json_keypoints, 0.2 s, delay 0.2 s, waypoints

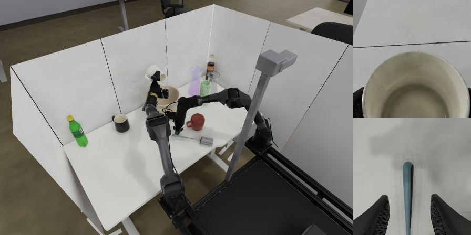R 317 55 81, 7 10 -99, 71 -70 -2, 39. L 561 29 306, 70 -69 20, 20 -7 -98, 87. Camera -351 527 1049, 57 -39 -72, -57 -82 0
{"right": {"points": [308.5, 43.8, 200.2, 296.3, 76.0, 81.5, 338.3, 35.0, 80.6]}, "left": {"points": [477.6, 111.6, 282.4, 572.0, 24.8, 253.8, 550.1, 32.5, 358.1]}}

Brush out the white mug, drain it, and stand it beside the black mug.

{"right": {"points": [307.5, 40.7, 196.4, 292.2, 67.9, 76.8, 335.1, 26.4, 76.8]}, "left": {"points": [487.4, 100.3, 277.7, 577.2, 14.1, 278.9, 553.6, 15.7, 340.5]}}
